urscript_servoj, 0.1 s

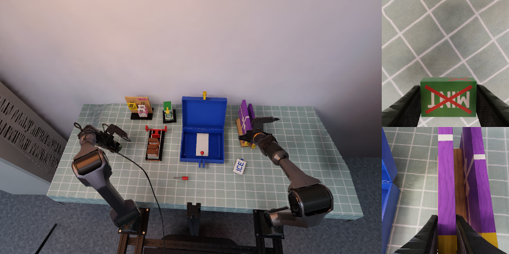R joints 12 84 -46 -19 18 24, 367 -232 151, 62 5 -78, 8 -100 0, 14. L joints 32 110 -67 -23 49 82, 338 436 62, 21 -16 -97, -60 -80 0, 48. Camera -126 20 1053, 50 3 -86, 2 -100 -2
servoj([0.2098, 1.4588, -0.8017, -0.3272, 0.3185, 0.4241]) # right
rq_move(219) # right
servoj([0.5609, 1.9178, -1.1757, -0.4011, 0.8615, 1.4282]) # left
rq_move(131) # left

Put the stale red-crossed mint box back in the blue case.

rq_move(255) # right
servoj([0.5660, 1.9062, -1.1824, -0.3886, 0.8786, 1.4158]) # left
rq_move(146) # left
